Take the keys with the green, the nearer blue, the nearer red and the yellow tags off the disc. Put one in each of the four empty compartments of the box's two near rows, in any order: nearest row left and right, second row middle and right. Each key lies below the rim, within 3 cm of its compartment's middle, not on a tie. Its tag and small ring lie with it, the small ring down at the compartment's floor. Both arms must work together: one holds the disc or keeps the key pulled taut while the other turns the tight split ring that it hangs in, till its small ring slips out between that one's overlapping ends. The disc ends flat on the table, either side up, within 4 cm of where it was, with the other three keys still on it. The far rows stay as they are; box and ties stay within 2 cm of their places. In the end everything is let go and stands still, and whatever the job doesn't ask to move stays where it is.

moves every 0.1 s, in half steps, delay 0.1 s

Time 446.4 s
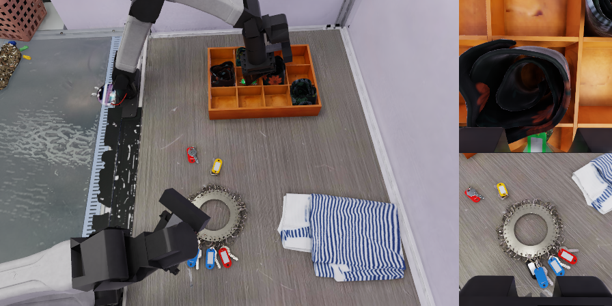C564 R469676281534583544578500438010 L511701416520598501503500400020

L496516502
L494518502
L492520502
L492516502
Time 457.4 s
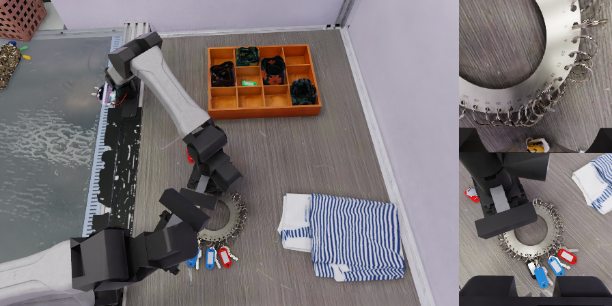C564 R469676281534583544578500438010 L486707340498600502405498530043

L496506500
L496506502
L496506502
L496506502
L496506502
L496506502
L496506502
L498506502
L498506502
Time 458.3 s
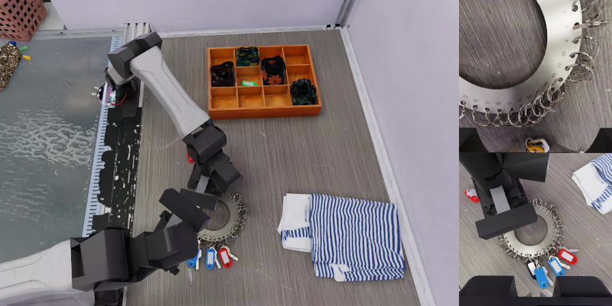C564 R469676281534583544578500438010 L486707340499600502404498529043

L498506502
L498502502500498500460
L498500502500500500460
L494500504502500504472
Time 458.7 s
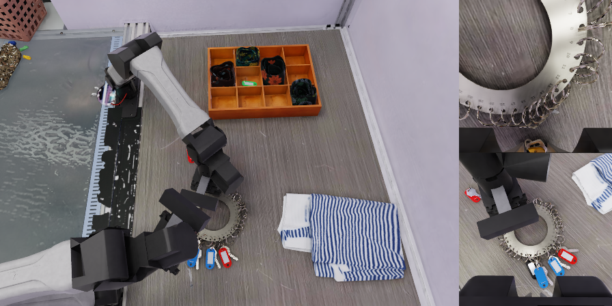C564 R469676281534583544578500438010 L486707340501600501404500529025

L490500506502500504479
L492500506502500504479
L492500506502500504479
L490500506
L492500506
L490500506
L492500506
L492488506
L492476506
L491456512
L493436516
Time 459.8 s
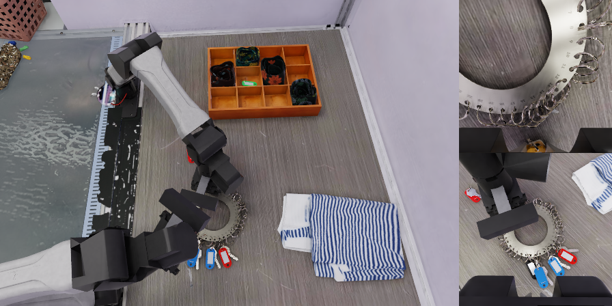C564 R469676281534583544578500438010 L486707340500600502404499529022

L498440508
L502446502
L502452496494500498490
L504454494492500496490
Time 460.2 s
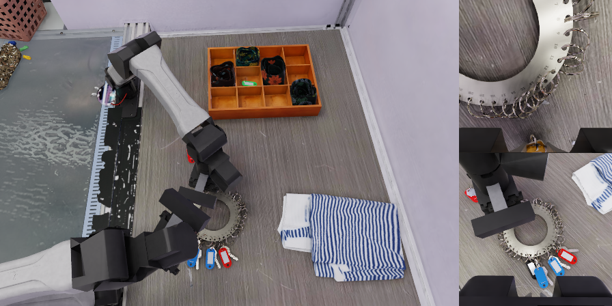C564 R469676281534583544578500438010 L484705342497600506404495529022

L506456492490500496490
L508458492490500496490
L506458492490500496490
L506458492490500496490
L506458492490500496490
L506458492490500496490
L506458492490500496490
L506458492490500496490
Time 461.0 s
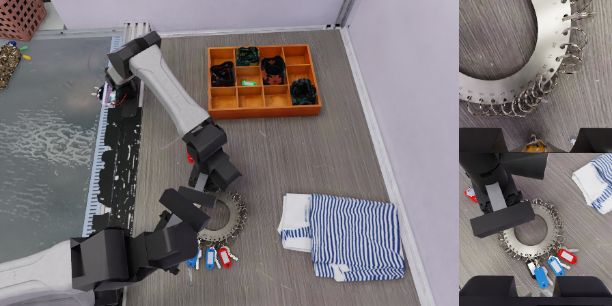C564 R469676281534583544578500438010 L484704342497600506404495529022

L506462492492500496490
L506472494494500496490
L504490498
hold
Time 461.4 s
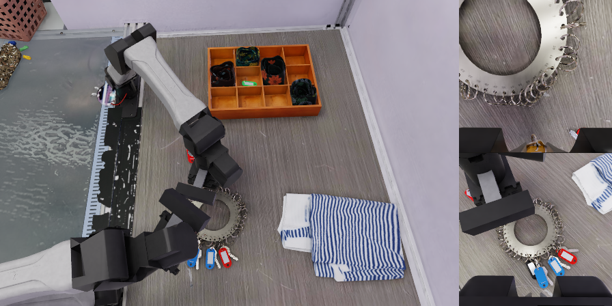C564 R469676281534583544578500438010 L485699341499600502404499529022

L500504504
L500504502
L500504502
L500506502
L500504502
L500506502
L500506502
L500506502
L500506502
L507490516498486502490
L513476531496470502490
L518462543494456502490
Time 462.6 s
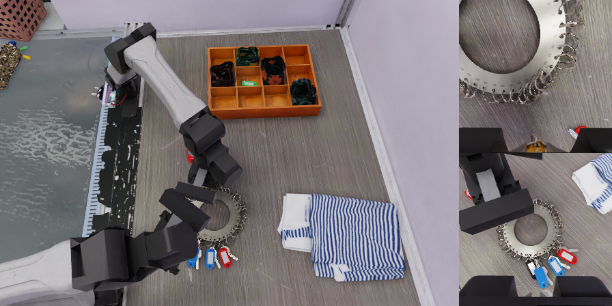C564 R469676281534583544578500438010 L485699342498600502404498527022

L520450545492448500490
L518446543490446500490
L512450539490446500490
L514464541492446500490
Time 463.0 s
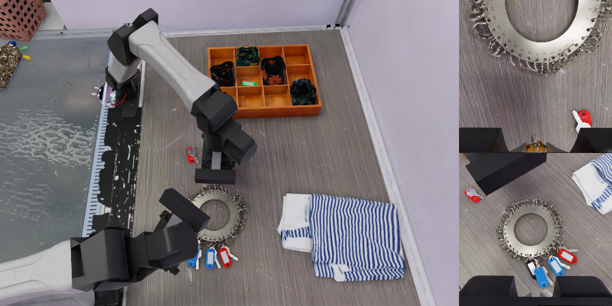C564 R469676281534583544578500438010 L489692349499600498400499503022

L516478543494446500490
L520486545496446500490
L520490545496446500490
L522490545496444500490
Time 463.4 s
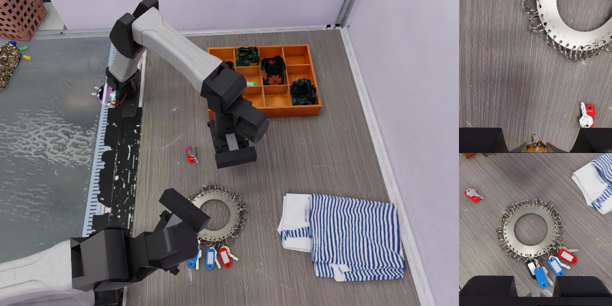C564 R469676281534583544578500438010 L492688356501600495402500479022

L522490545496444498490
L522488543496444498490
L524488543496446496490
L526488543496446496490
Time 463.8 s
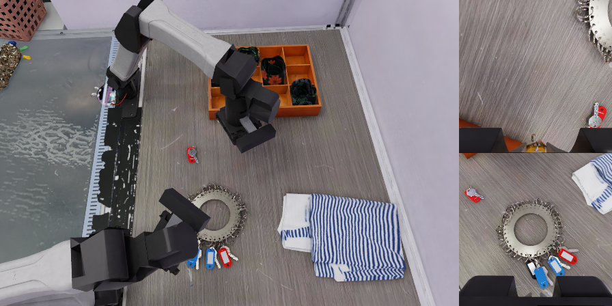C564 R469676281534583544578500438010 L496687365503600494413499450022

L528488543496446496490
L532488544496444494490
L532486544498444494490
L532486544498444494490
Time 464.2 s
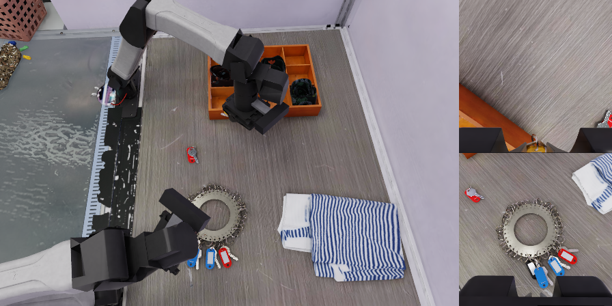C564 R469676281534583544578500438010 L500686372505600494430499429022

L534486542498446492490
L532488546498444494490
L530492547500444496490
L532494550500446496490
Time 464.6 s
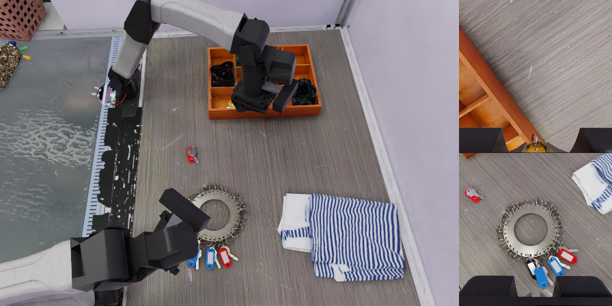C564 R469676281534583544578500438010 L504683379509599493452498412022

L532500552502446498490
L530510551504450500490
L528518553504452502490
L528530553506454506490
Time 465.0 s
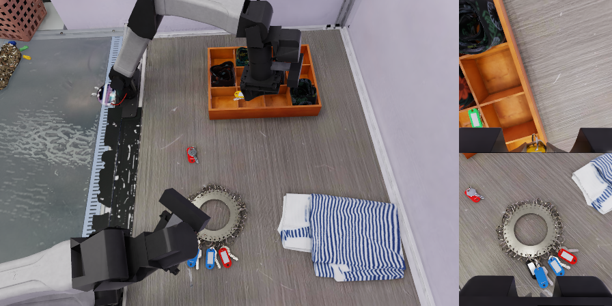C564 R469676281534583544578500438010 L509681386514599494473498404022

L527538555506456508490
L524550543506464508490
L514556533506472508490
L509564516504482506490
